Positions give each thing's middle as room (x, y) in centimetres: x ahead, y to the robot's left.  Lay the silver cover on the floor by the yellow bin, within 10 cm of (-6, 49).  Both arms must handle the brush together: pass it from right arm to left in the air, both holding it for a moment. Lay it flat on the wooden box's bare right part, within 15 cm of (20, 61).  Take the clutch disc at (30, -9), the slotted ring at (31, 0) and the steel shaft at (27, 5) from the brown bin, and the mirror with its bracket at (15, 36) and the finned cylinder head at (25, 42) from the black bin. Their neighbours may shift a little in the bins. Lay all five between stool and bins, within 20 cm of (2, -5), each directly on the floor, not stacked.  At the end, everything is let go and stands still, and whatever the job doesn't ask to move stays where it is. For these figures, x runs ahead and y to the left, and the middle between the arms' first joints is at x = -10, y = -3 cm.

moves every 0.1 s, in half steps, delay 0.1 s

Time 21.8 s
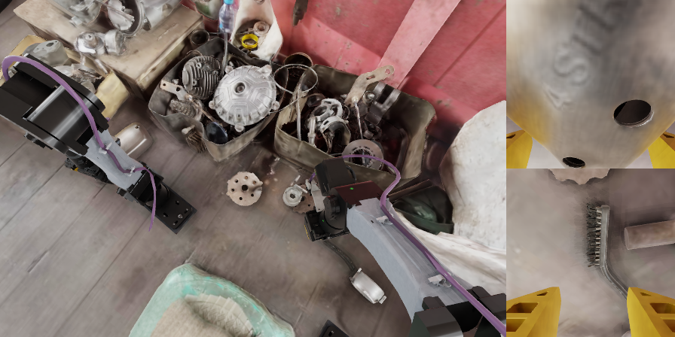C567 R541679282500600502597500526039 L389691322497599486594498465076

R501502492
R499502493
R499500493
R502500493
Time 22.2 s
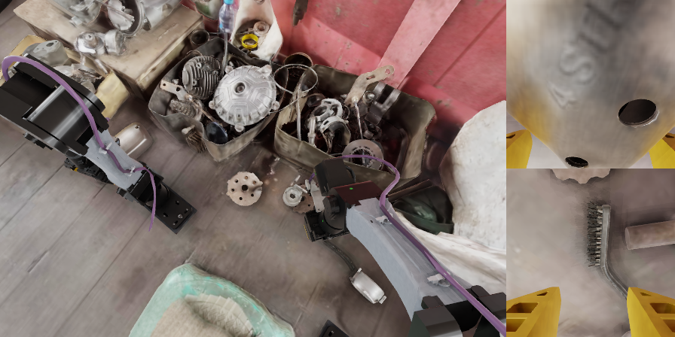C567 R541679282500600502596500527039 L388692322497599487594499465076

R502500493
R502500493
R502500493
R503500495
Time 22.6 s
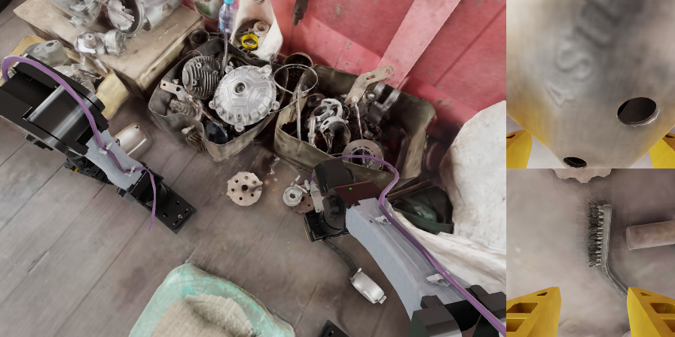C567 R541679282500600502596500527039 L388692321497599487594498465076

R503500495
R503500495
R502500496
R502500496
R502500496
hold
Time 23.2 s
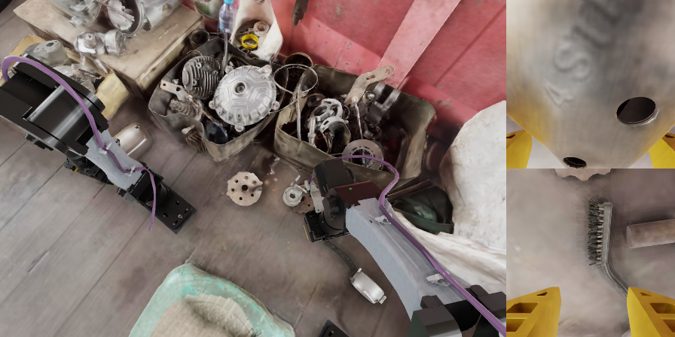C567 R541679281500600501596500527039 L388692321497599487594499465076

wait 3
R501518504500504500494 L500468500
R499538511500506500494 L500438500
R499538514500506500500 L502438499
R498542523506506501500 L504426499
R497542528511506501500 L513422494494500489500
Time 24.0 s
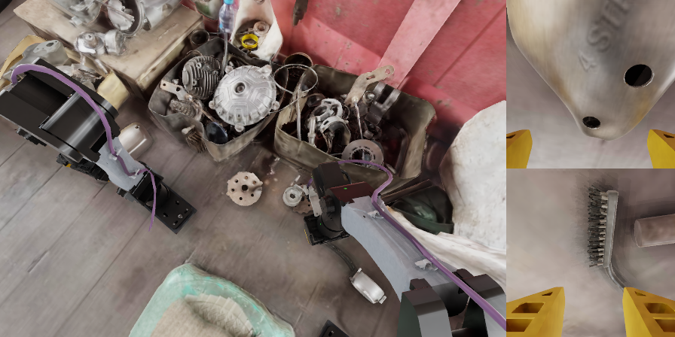C567 R541684279501600495596500527034 L386685322492599489594504465076

R497534528513506503500 L516434492494500489500
R496528527513506503500 L516430492495500491500
R496518529514506501500 L521434491494500489500
R496516529514506501500 L518432490494500489500
